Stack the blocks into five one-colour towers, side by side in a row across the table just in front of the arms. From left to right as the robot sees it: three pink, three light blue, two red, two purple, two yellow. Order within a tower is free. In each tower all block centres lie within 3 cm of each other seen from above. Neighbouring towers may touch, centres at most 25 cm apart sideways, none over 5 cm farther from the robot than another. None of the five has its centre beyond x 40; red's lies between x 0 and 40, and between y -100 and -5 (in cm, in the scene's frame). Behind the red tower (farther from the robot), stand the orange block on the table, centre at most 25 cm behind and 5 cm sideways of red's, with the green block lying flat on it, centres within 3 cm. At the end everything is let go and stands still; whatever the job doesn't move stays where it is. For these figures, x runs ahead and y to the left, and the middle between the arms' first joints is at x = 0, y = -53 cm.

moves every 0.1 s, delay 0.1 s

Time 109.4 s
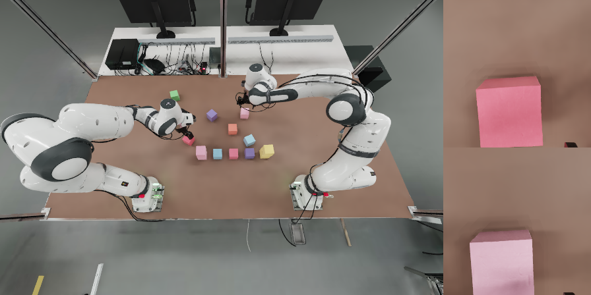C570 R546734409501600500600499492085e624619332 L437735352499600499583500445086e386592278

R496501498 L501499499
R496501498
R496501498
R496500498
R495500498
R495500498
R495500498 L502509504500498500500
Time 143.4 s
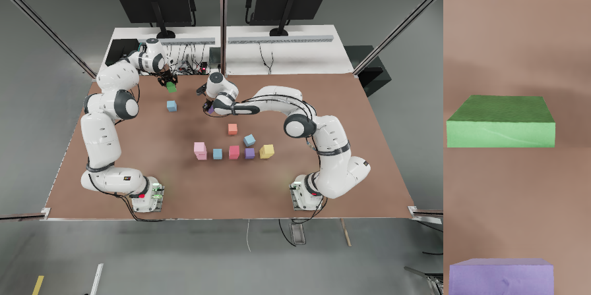C570 R479730406483597518570499571054e590647331 L402731455499600499596501529054e382635340

R501497497 L499496498
R502498497 L499497499
R502498497 L499498499
R502498498 L499498499
R502497498 L500498499
R502497498 L500498499
R502497498 L500497499
R502497498 L499497500
R502497498 L499497500
R502498498 L499497500
R502498498 L499498500
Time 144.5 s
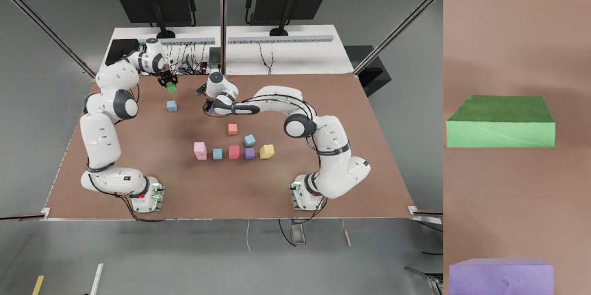C570 R479730406483597517570500571054e590646331 L402731454499600498596501529054e381634340

R501498498 L499498500
R501499499 L499498499
hold
hold
hold
hold
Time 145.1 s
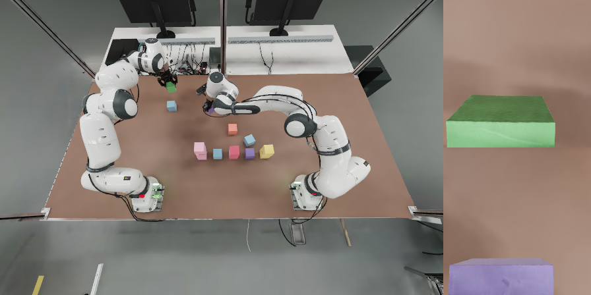C570 R479730405483597517570500571054e590646331 L402731454500600498596501529054e381634340

hold
hold
hold
hold
hold
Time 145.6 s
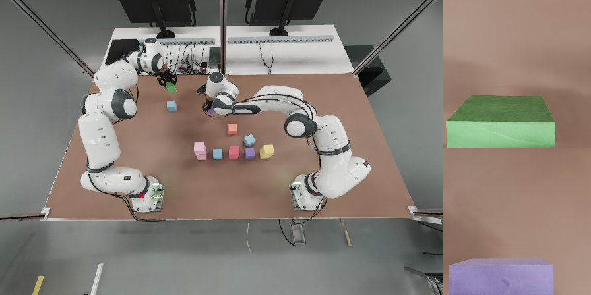C570 R479730405483597517570500571054e590646331 L401730454500600499596500529054e381633339

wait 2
L507499496500501500490
L514497492
L525494484500502500490
L533491477500502501490
L538490472500502501490
L539489469501501502490
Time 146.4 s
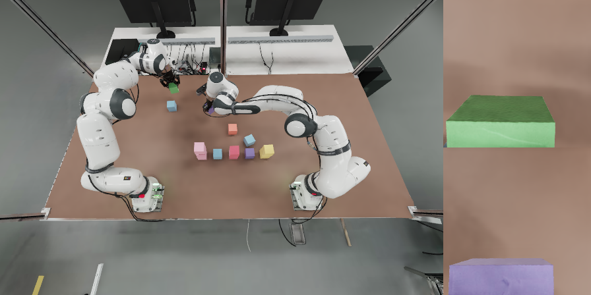C570 R479730405483597517570500571054e590646331 L409729450502600499597499526054e382630337

L538489469501501502490
L537490469
R506498494500498500490 L535490469500500502490
R511496488500497500490 L535491470500500502490
R520492478501494500490 L535492471500500502490
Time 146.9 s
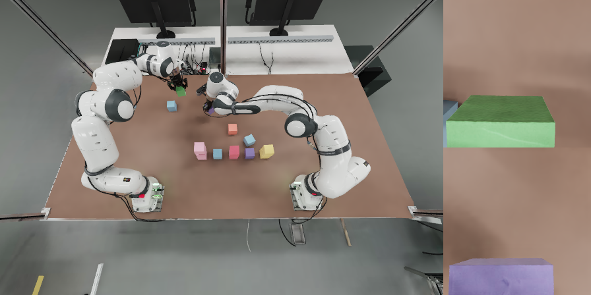C570 R480730405484597516570500571054e591644331 L425726439502600499597499522054e386622331

R525488470501491501490 L536492472501500502490
R531486463500489501490 L536493473501500502490
R535486459500488501490 L537493473501501502490
R536486457500488501490 L536493474
R535487457501488501490 L536494474501501502490
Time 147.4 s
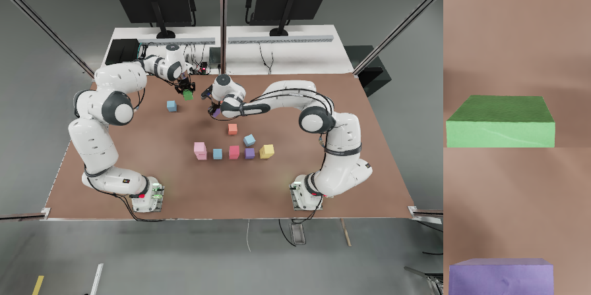C570 R489727395482597514563500578054e600631330 L440723429502600498598499519054e391617326

R534487457501488501490 L536494475
R532487457501488501490 L536495475502500502490
R531487458501488502490 L536495475502500502490
R530486460502488502490 L536496475502501502490
R530487461502488502490 L536496476
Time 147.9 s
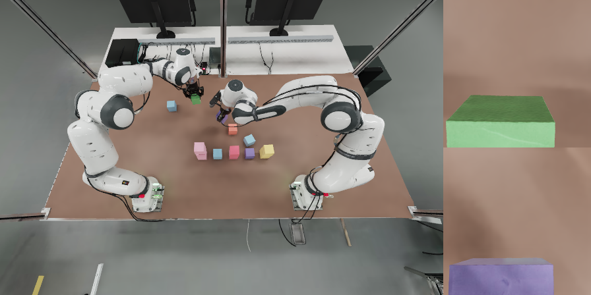C570 R502724381482598511552500586054e612616324 L455722418502600498599498516054e395615322

R529487461502487502490 L536497477502501502490
R528486462502487503490 L535498477
R527486463503488503490 L535498478502501502490
R527485464503488503490 L535499478502501503490
R526484464504488503490 L536499478503501503490
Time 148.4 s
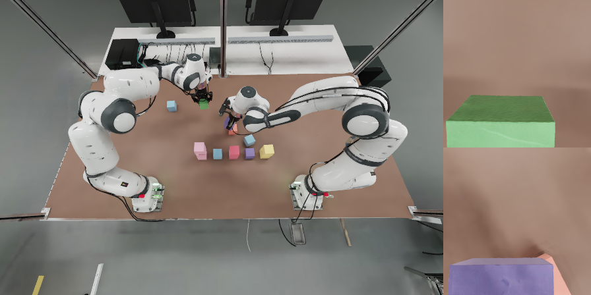C570 R515724366480598506539502592054e621605314 L470721407503600497599498512054e399613319

R525482465504488503490 L536500479503500503490
R525481467505488502490 L536502479503501503490
R526480469506488502490 L536503480503501503490
R522481476507489501490 L536504482503501503490
R518484485509491500490 L525505491503500503490
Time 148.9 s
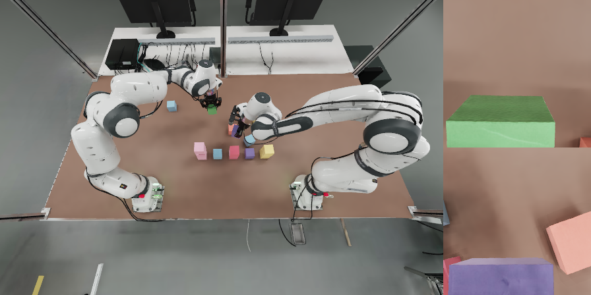C570 R527721350476597498526508596054e626597297 L485721396503600496600497509054e404613317

R520486485511490498490 L526507492503500503490
R520484480511489498490 L529508492503500503490
R518481474510488499490 L535510489503501503490
R517480471509487500490 L542511486503501503490
R516486469507486501490 L546511486503501502490
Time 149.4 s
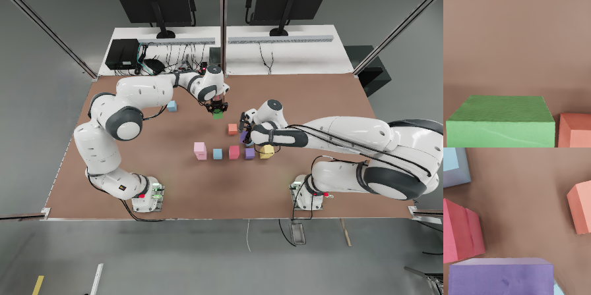C570 R540722341477597499517505599054e619594269 L495722387502600496600498506054e408614315

R516493467506486501490 L547511487503501502490
R515504468504487502490 L546511488503501502490
R513511469503487502490 L545512489503501502490
R508520475503489502490 L544516490503500503490
R501523482504490502490 L540519492503500503490
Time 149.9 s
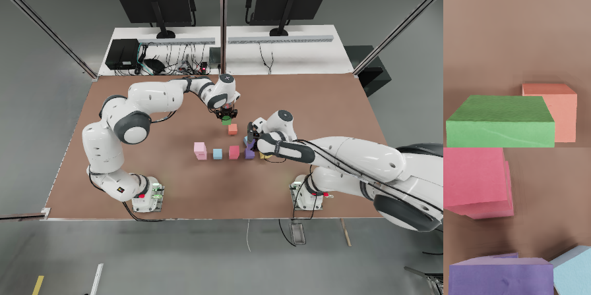C570 R551726330478597499505502600054e622595254 L510724376503600496600498503054e414617314

R493518488503492502490 L531518498503500503490
R485515491502493503490 L521522504503499503490
R478513493500494504490 L514523509503499503490
R475511494500495504490 L510524512503498503490
R474510494499495504490 L510522512504498502490
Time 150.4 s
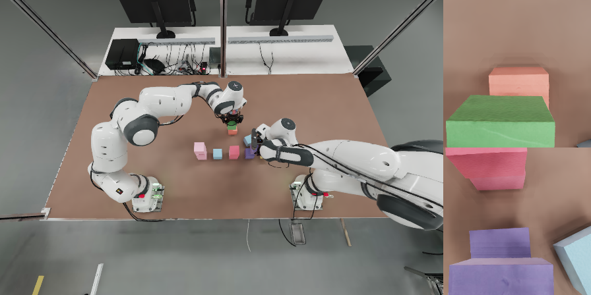C570 R557734327479598501501499600054e623594256 L518730371502600496600498501054e420622315

R474507495499495504490 L510519512504498502490
R474505497500495504490 L509516512504498502490
R475504498500495504490 L509514512504498502490
R475503498500495503490 L508514513504498502490
R476503498500495503490 L508515514505498502490
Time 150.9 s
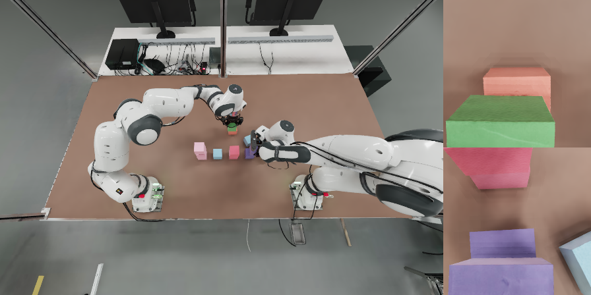C570 R557738326479598500501500600054e622593262 L519735370502600495600498501054e421625316

R476503498501495503490 L508516514505498502490
R476501499501495503490 L508513513505499502490
R476499498501494503490 L507510513504499502490
R476498498500494503490 L507507513504499502490
R476497499501494503490 L507506513504498502490
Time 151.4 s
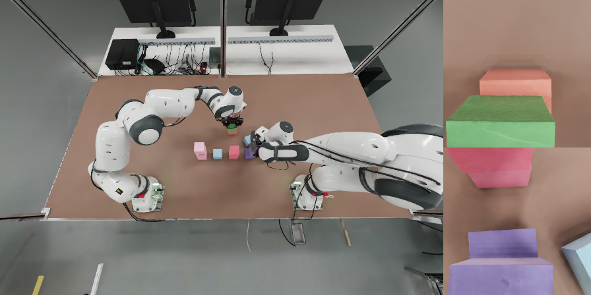C570 R557740326478598500502500600054e622593266 L519738370502600495600498501054e422626317

R476496499501495503490 L507505513504499502490
R476496499501495503490 L507506513504499502490
R476496499500495503490 L506506513504499502490
R476496499500495503490 L506506513504499502490
R476496499500495503490 L506506513504499502490
R476496498500495503490 L506506513504499502490
R476496498500495503490 L506506512504499502490
R477496499500495503490 L507505511504498502490
R478496499501495503490 L506503508503498501490
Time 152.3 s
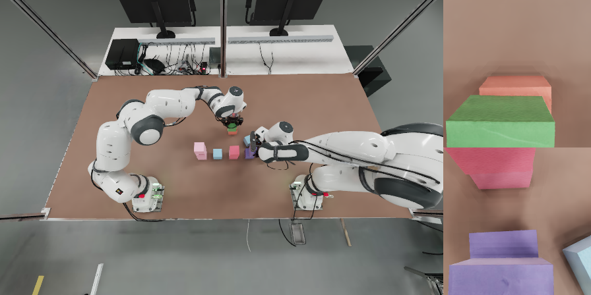C570 R556740326478598500501500600054e621593266 L519739372501600497600499501054e422627317

R478496500501496502490 L505501506
R478496499500496502490 L504499506
R479495499500496502490 L503498506
R479495500500497503490 L503498506
R479495500500497503490 L503498506
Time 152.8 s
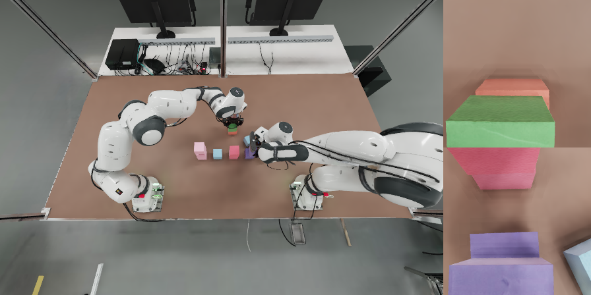C570 R556740326478598500499499600054e621593267 L520740372500600498600500502054e423628317

R479495500500497503490 L503498505
R479495500500497503490 L503499505
R479495500500497503490 L503499505
R479495500500497503490 L503499505
R481496499500497502490 L503499505
R487498499 L503499505
R493500499 L503499505
R498500499 L502499503
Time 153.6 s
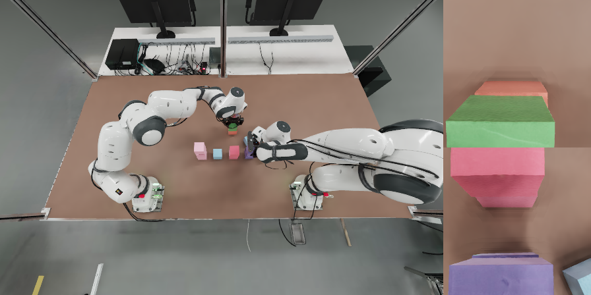C570 R551739326476597500496499600054e621593269 L520740373500600499600500502054e424628317

L501500502
hold
hold
hold
L499499501500500500532
L499499500500500500532
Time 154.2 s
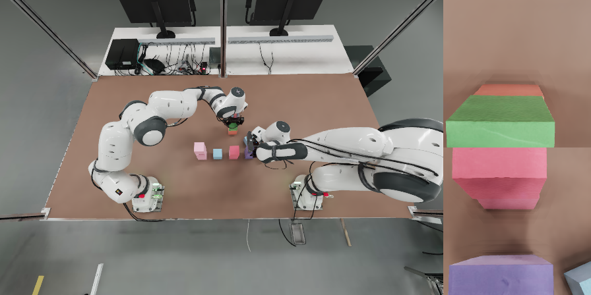C570 R551739326476597499496499600054e621593270 L521740374500600500600500503054e424628317

L499500500499500500532
L499500500499500500526
L499500500499500500514
hold
hold
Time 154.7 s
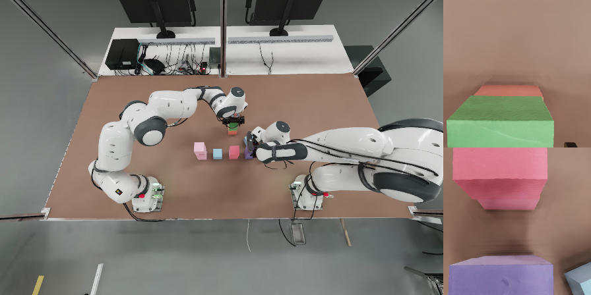C570 R551739325476597499496500600054e621593270 L521740374501600500600499503086e424628317

hold
hold
hold
hold
hold
hold
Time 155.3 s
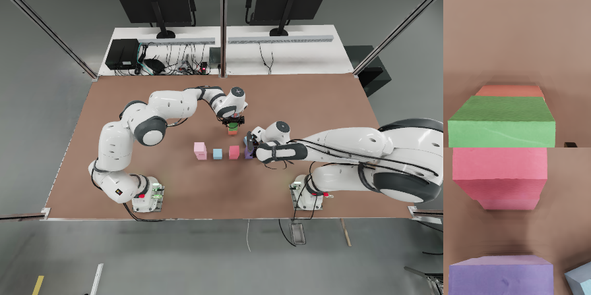C570 R551739325476597499496500600054e621593270 L520740374500600499600500503086e424628317

L500491499
L501482499
L500468499
L498457498
L488453500
L478453502
L466464506
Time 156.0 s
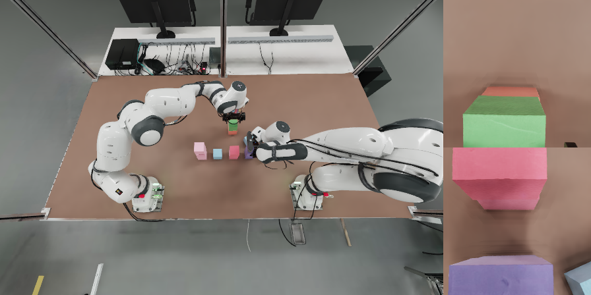C570 R551739325476597500496499600054e621593270 L520730376500600500600500503086e422626316

L456476508
L450487507
L447493505498500500500
L448494505
L450493505
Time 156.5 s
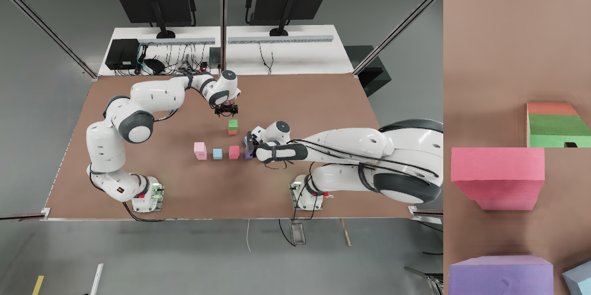C570 R551739326476597500496499600054e621593269 L506723384499600499600501504086e415619316

L451493506
L450493506500500498500
L450493507
L450494507
R501501499499500500532 L450495508501499498500
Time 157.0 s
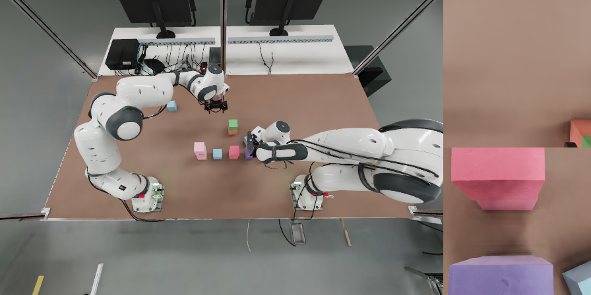C570 R551739326476597500496499600054e621593269 L489721390498600498600502504086e407613315

R501501499499500500532 L450495508
R501501499499500500532 L450496508
R501501499499500500525 L450497508
R501492499499500500513 L451498508
R500484499 L451498508501499498500
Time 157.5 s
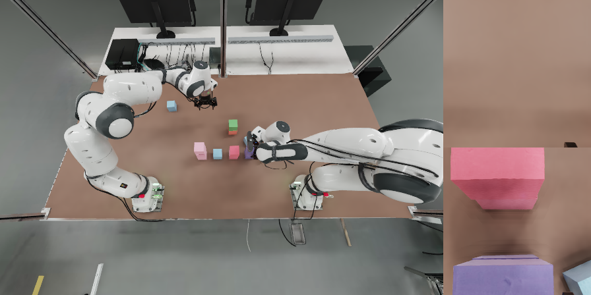C570 R551739326476597500496500600085e621593268 L472721397498600498600502505086e400610314

R500469502500501500500 L452499508
R498455504501502501500 L452499508
R496451508502510500500 L453500508
R495452512503516499500 L453501508
R496464514502522497500 L453502508501499498500
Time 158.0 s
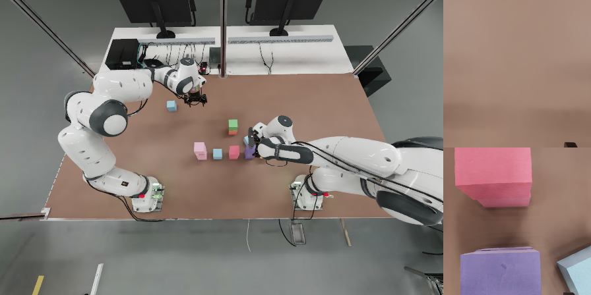C570 R552730327478598499502501600085e623594256 L455723404498600498600502506086e394608314

R498476517501524496500 L453503508
R499487520499525496500 L454503508
R498494522498526496500e479506500 L455504508
R496497523497526496500e477504507 L455504508501499497500
R495497523497526496500 L455505509501499497500
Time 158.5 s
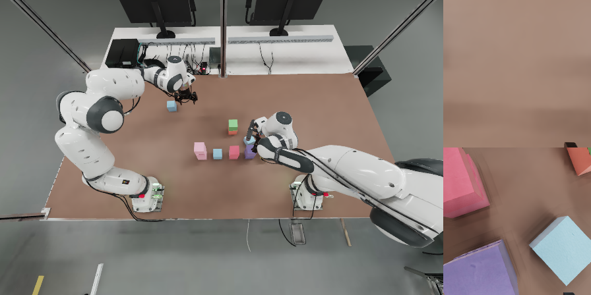C570 R553723333486599506534499594085e620598245 L438725411498600498600502507086e390607315

R494497523497526497500 L456506509
R492497522497526497500 L456507510
R492498522496525498500 L458509511
R491499522496525498500 L459511512501499498500
R490504522496525499500 L460513513
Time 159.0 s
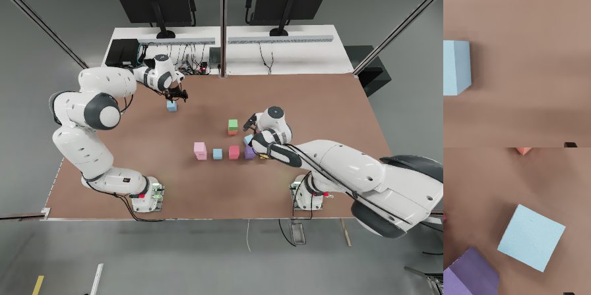C570 R554724340496600506565498576085e611600248 L420728417498600498600502508086e385608317

R489506521496524499500 L463514513
R487504516496517501500 L474511510
R486505513496513502500e493497529 L478510510501499497500
R484504511497510503500 L483508510501499497500
R483504509497508504500 L484506510
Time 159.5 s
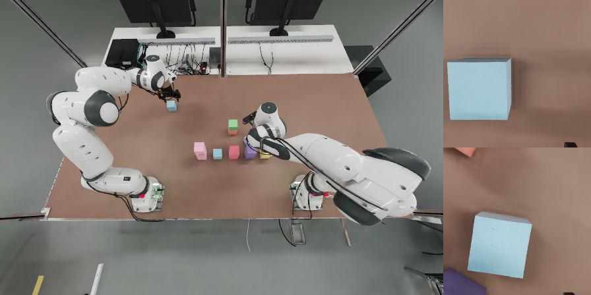C570 R556729346503600504583495556085e602602254 L407732421498600498600502509086e382609319

R481503507497507505500 L486506510
R480499506497505506500 L489505509
R479497506498503506500 L491504507
R478496505498502507500 L493504507
R478496505498502507500 L493503506
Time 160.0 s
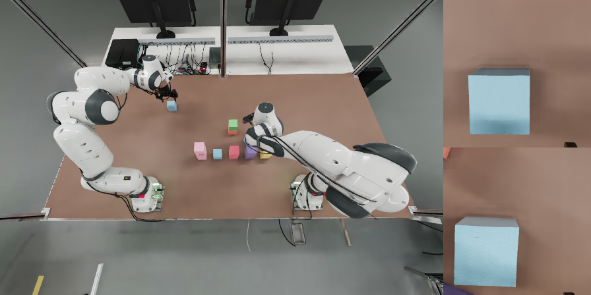C570 R557734348506600502588493548085e599603258 L401733423498600498599502510086e380611321

R478496505498502507500 L493503506
R478496506498502508500 L493504506
R477494505499501508500 L494503506
R476492505499500508500 L497503505
R475490504500500509500 L499502504
